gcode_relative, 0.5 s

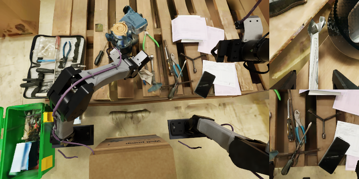R 273 -360 325, 50 -3 -87, -1 -100 3, 90. L 365 49 65, 58 34 -75, 61 -78 12, 38. Camera 50 2 722, 24 -4 -97, -6 -100 3

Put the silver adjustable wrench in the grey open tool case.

T2 G91 G1 X16.3 Y4.4 Z-34.8 A-0.7 B-0.7 C-0.4 S39.2
